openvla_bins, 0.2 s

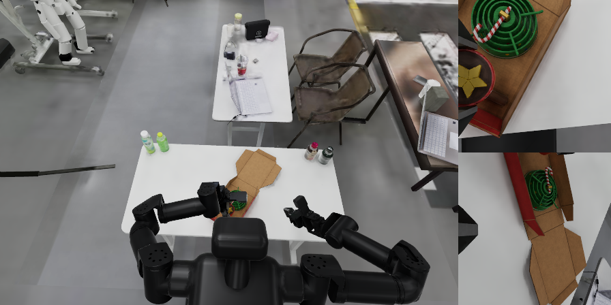R 281 288 1273, -44 -9 89, 79 -51 34, 0. L -6 291 1326, 25 55 80, -8 83 -55, 62. Camera 1376, 1 -55 -84

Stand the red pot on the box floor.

128 128 128 128 128 128 0 136 130 128 129 130 129 120
